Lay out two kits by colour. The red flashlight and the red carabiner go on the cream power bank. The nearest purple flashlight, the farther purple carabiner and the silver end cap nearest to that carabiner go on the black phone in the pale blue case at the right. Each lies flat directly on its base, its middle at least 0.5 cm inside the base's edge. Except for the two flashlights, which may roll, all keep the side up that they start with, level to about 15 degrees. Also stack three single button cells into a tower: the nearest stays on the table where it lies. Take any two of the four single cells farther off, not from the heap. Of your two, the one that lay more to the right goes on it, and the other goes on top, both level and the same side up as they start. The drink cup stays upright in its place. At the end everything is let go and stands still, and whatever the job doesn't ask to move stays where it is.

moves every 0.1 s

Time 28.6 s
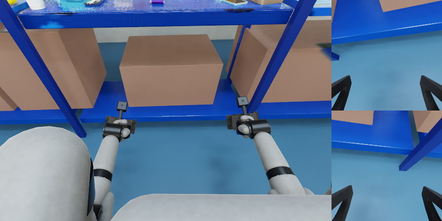C545 R584650387514564576598480499089e571600269 L440655384487567573598520499089e451601268

R500493500e500493500 L500493500e500493500
R500483502e500486500 L501489498e500486499
R500477502e500480500 L501484498e500480499
R500475502e500478500 L501481498e500478500
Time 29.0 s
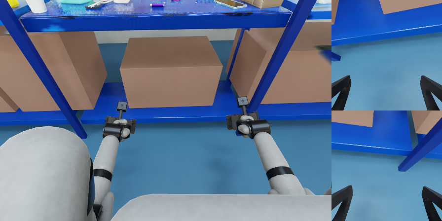C546 R586653385515564575598480497089e572603266 L442657384488567573598520497089e452604268

R500475502e500478500 L501480499e500478499
R500475502e500478500 L501480499e500478500
R500476501e500478500 L501481498e500478500
R500476501e500478500 L501481498e500478499
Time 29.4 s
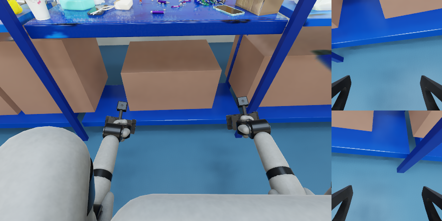C546 R588653384514564576598480498089e575603265 L444657382487567573598520499089e455603265

R501477500e500478500 L501480498e500478500
R500477500e500478500 L501480499e500478500
R500477500e500478500 L501480499e500478500
R500476501e500478500 L501480499e500478500
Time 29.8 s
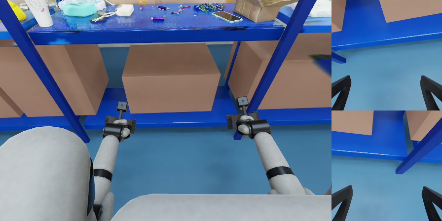C546 R585654384514564576598480499089e573604266 L441659382487567573598520499089e453605265

R499476501e500477500 L501481498e500478499
R499476501e500477500 L501481498e500478499
R500476501e500478500 L501481498e500478499
R500477501e499478500 L501480499e500478500
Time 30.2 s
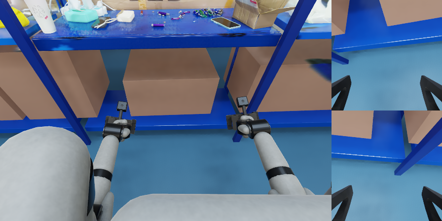C545 R586650381514564576598480498089e573600263 L442654379487567573598520499089e453601262

R500477501e500478500 L501481498e500478500
R500477500e500478500 L501481498e500478499
R500477500e500478500 L501481498e500478500
R500477500e500478500 L501480498e500478500
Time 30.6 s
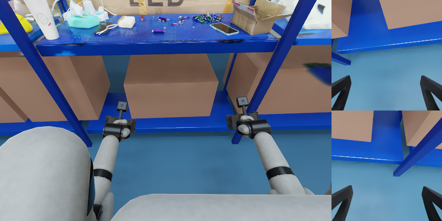C546 R590653386514564576598480499089e577604267 L446658383487567573598520499089e457604266

R500476501e500477500 L501480499e500478500
R500477501e500478500 L501480499e500478500
R500477501e500478500 L501481498e500478500
R500477500e500478500 L501481498e500478500
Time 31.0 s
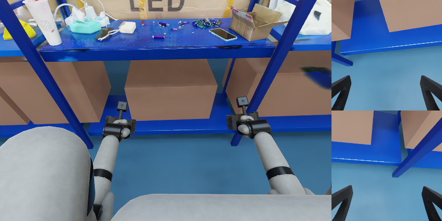C546 R585650382514564576598480499089e572600264 L441654380487567573598520499089e452601264

R500477500e500478500 L501480499e500478500
R500477501e500478500 L501480499e500478500
R500477501e500478500 L501481498e500478500
R500477500e500477500 L501481498e500478499
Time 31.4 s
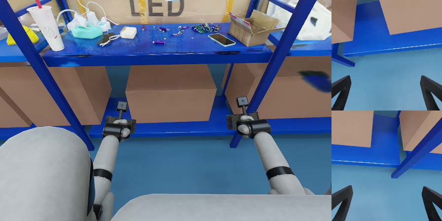C545 R589652385515564575598480498089e575602267 L445657384488567573598520498089e455603267

R500477500e500477500 L501480499e500478500
R500477500e500478500 L501480499e500478500
R500477501e500478500 L501480498e500478499
R499477501e500478500 L501481498e500478499
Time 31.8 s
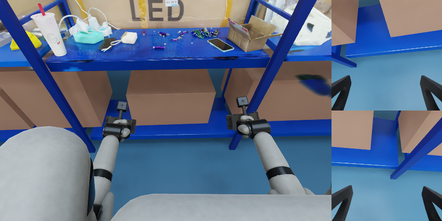C546 R588653385514564576598480499089e576603267 L444657383487567573598520499089e456604266

R500477501e500478500 L501480499e500478500
R500477500e500478500 L501480499e500478500
R500477500e500478500 L501481498e500478500
R500477500e500477500 L501481498e500478499
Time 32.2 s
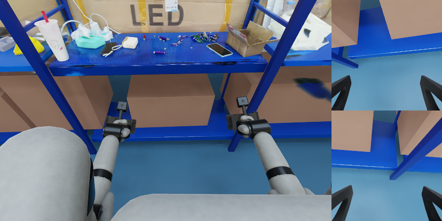C545 R588654387515564575598480497089e574604269 L444658387488567573598520497089e454604270

R500477501e500477500 L501480499e500478500
R500477501e500478500 L501480499e500478500
R499477500e500478500 L501480499e500478500
R500481500e500482500 L501485498e500482499
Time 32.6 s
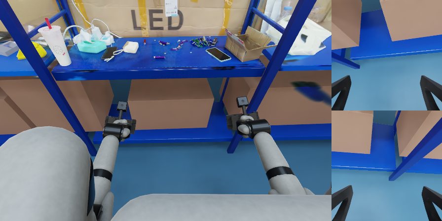C546 R587651388515564576598480498089e574603269 L443656386488567573598520498089e454603269

R500488501e500489500 L501492498e500489499
R500494501e499494500 L501497499e500494500
Re499496500 L500501498e501496500
Re499496500 L499502497e501496500
Re499496500 L500502497e501496500
L500502498
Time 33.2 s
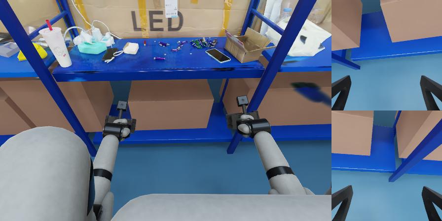C545 R586651386514563576598480499089e573602267 L442656383487567573598520499089e453603266

L499500498
hold
hold
hold
hold
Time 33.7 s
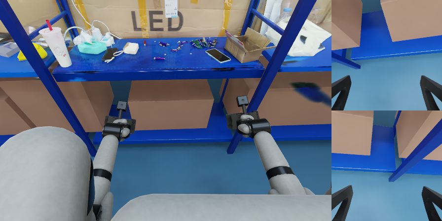C545 R586651386514563576598480499089e573602267 L442656383487567573598520499089e453603266

R498497499500499500460 L500500497
R498496498499498499460 L500502494
R496492495498496499460 L500506486498500499500
R492492492496494498470 L500509480497500499500
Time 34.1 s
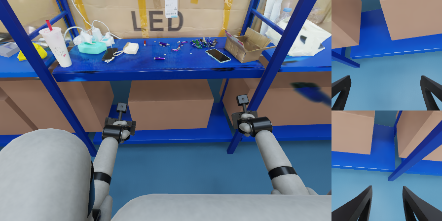C545 R585648385513565575598478502033e575602266 L442657380488568572598520498089e452604263

R489487489495492497485 L500512472496500499500
R487485486494491497500 L499515466495499499500
R485481483493488496500 L498519456495499498500e504509465
R483479481491486496500 L499522451494499498500e505508460
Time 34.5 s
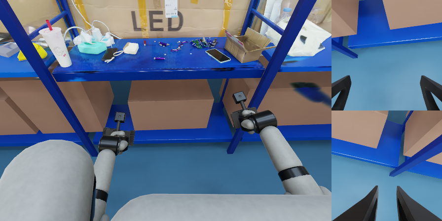C545 R579642379506571570595475518023e582600264 L442662366488572569598517499089e452607252

R482475479490485495500 L501527442492500498500
R482470479490484493500 L500528439492500498500
R480465480490482493500 L499527437492499497500
R481466480490482493500 L500528436492499497500
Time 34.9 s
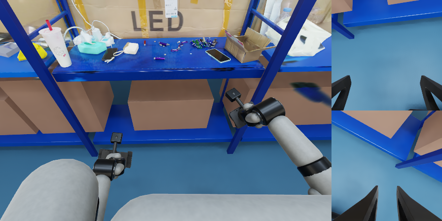C545 R570632369497581558586472543023e594591265 L441673343489579561599515499089e452608235

R482466480490483493500 L502527437492500497500
R482467479490483494500 L501527437493500497500
R482466480490483494500 L501525439493500497500
R483465480491484493500 L502525439493500497500
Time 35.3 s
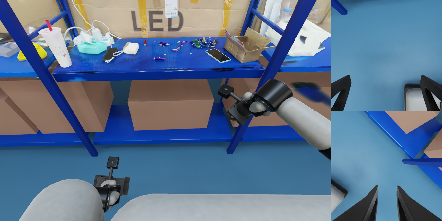C545 R561620360491590543570475567023e604574271 L440683318491585552599511498089e453605218

R482464480491483493500 L502524440494500497500
R481463480491483493500 L502524440494499497500
R483463482491484493500 L502524439493499496500
R482462482491484493500e500429518 L502523440493500496500
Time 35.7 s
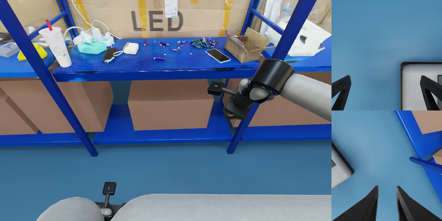C545 R552609349491596525549483585023e608553279 L440693294494590544600507498089e452600207

R483462482491484493500e495427515 L501524439493500497500
R485459487493484493500 L502525437493500497500
R484461489494485494500 L494523440492501500500e429465517
R484466489494486495500 L487519445493502501500
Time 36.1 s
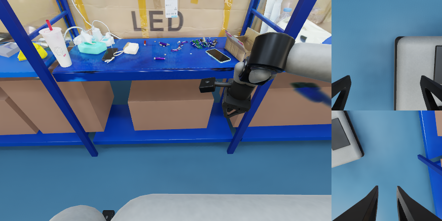C545 R546597340495599509529493595023e604529283 L442703271499594535600502499089e434589207

R483472489494487496500 L492515458496501500500
R486474492496489496500e485462501 L498513464496500499500
R489480494497491497500e487469500 L498511472497499499500
R490482494497493498500 L498509476498500499500
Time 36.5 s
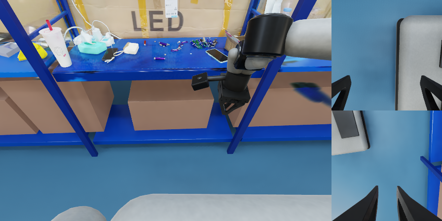C545 R541588336499600502515498599023e600517283 L441709257499595530600501499089e429587208

R493488496498495498500 L498505485
R495493497498496499500 L500502491499500499500
R498497500 L501500498
R499497502 Le496498505
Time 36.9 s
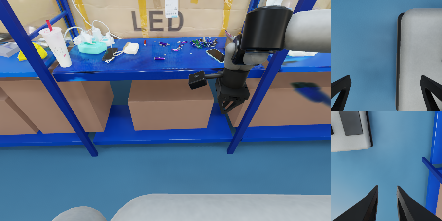C545 R539586335500600499512501599023e598514283 L441710254500596528600500499089e429586209

R500498501 Le496498505
R499498501 L498499502
R499499501 L496498505
L496498504
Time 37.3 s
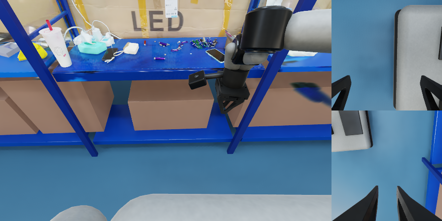C545 R539586335500600499511501599023e598513283 L442710253501596528600499499089e428586209

R500498501 L498499502
R500498501
hold
hold
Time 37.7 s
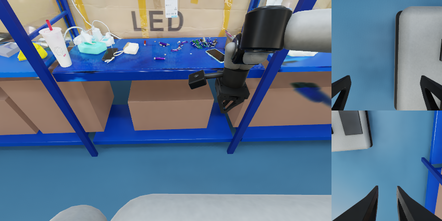C545 R539586335500600499511501599023e598513284 L441710253501596528600499499089e428586210

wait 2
B505501501
B510503501
B514504500
B517505501
B518506501
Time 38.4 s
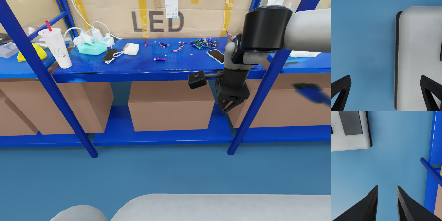C546 R541588337500600499511501599023e600515285 L443712255501596528600499499089e430588211

B518506501
B518506501
B518506501
B518506501
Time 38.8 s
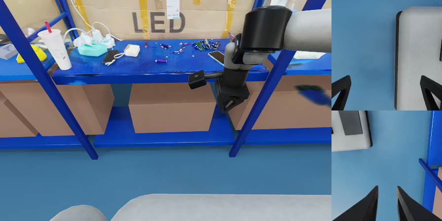C545 R543587336500600499511501599023e602514284 L445711253501596528600499500089e432587210

B518506500
B518506501
B518506501
B518506501
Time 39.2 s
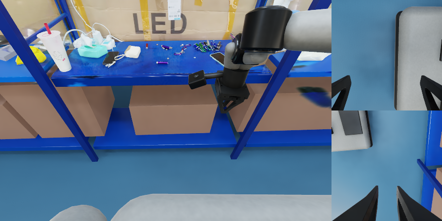C545 R543589336500600499511501599023e601516284 L444713254501596528600499499089e431588210

B518506501
B518506501
B518506500
B518506500
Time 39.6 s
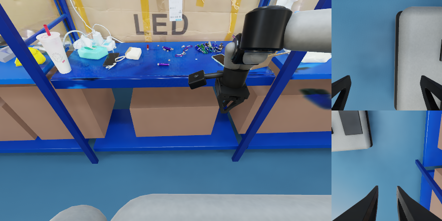C546 R541588337500600499511501599023e600515285 L444712254501596528600499500089e431587211

B518506501
B518506501
B518506501
B518506501
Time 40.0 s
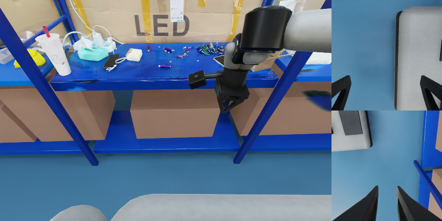C546 R543586336500600499512501599023e601513284 L444710255501596528600499498089e431586212

B518506501
B518506501
B518506501
B518506500
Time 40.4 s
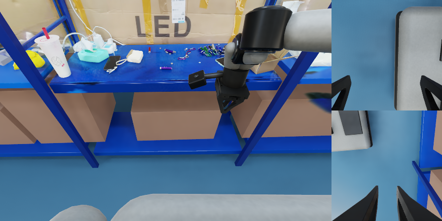C545 R541583338500600499511501599023e599510287 L443707256501596528600499499089e430583213

B518506500
B518506501
B518506501
B518506501
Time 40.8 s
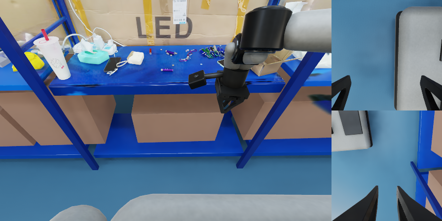C545 R539587335500600499511501599023e598514284 L442711253501596528600499500089e429586209

B518506501
B518506501
B518506501
B518506501
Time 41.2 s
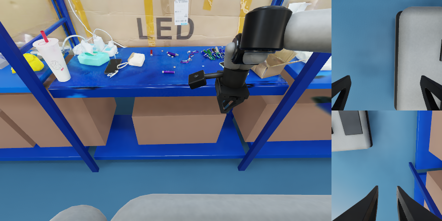C546 R541588336500600499512501599023e599516284 L442713255501596528600499498089e428588212

B518506501
B518506500
B518506500
B518506501
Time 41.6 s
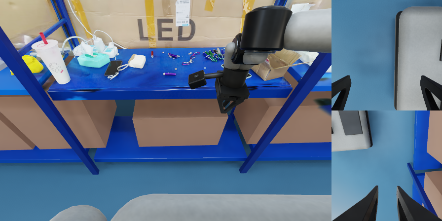C546 R540587337500600499511501599023e599514285 L442711255501596528600499499089e429587211

B518506501
B518506501
B518506501
B518506501
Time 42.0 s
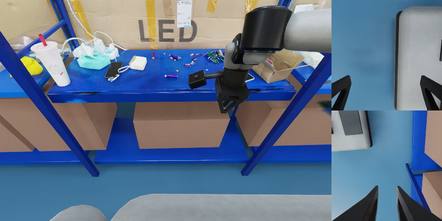C545 R542588334500600499511501599023e601516282 L444713251501596528600499499089e431588208

B518506501
B518506500
B518506500
B518506501
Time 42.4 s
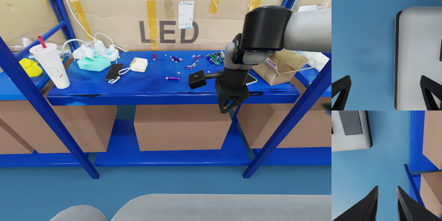C546 R542583332500600499511501599023e600511280 L444708250501596528600499499089e430583206

B518506501
B518506501
B518506501
B518506501
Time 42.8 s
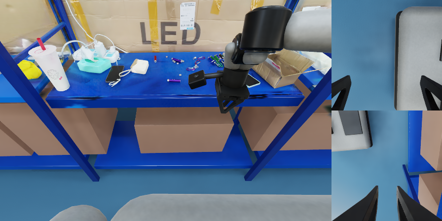C545 R540587336500600499511501599023e599514284 L442711254501596528600499499089e429587210

B518506501
B518506501
B518506501
B518506500
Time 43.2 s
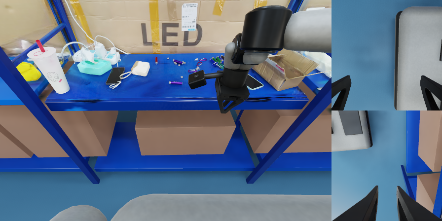C545 R542586336500600499511501599023e600513284 L443710254501596528600499499089e430585210

B518506501
B518506501
B518506501
B518506500
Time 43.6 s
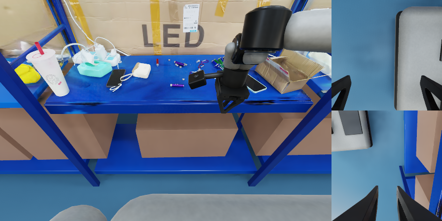C545 R538589335500600499512501599023e596516283 L439713254501596528600499498089e426588211

B518506501
B518506501
B518506501
B518506501
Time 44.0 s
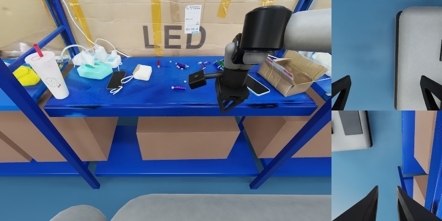C546 R541588336500600499511501599023e600515285 L443712254501596528600499500089e431588210

B518506501
B518506501
B518506500
B518506500
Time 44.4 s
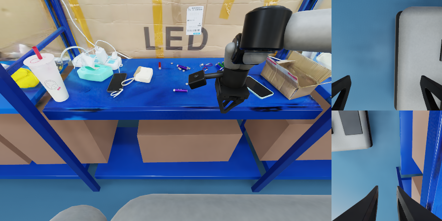C546 R542585336500600499511501599023e601513284 L444710253501596528600499499089e431585210

B518506501
B518506501
B518506501
B518506501
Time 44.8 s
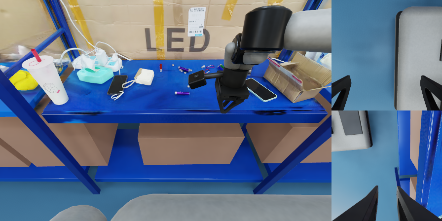C546 R543585333500600499511501599023e602512282 L445709251501596528600499499089e432585207

B518506501
B518506500
B518506501
B518506501
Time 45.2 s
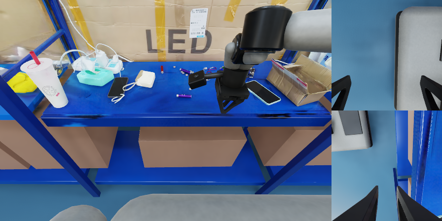C545 R543584337500600499512501599023e601511285 L444708255501596528600499498089e431584212

B518506501
B518506501
B518506501
B518506500
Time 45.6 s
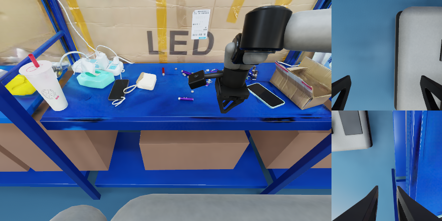C546 R541589340500600499511501599023e600516288 L443713257501596528600499499089e430589214

B518506500
B518506501
B518506501
B518506501
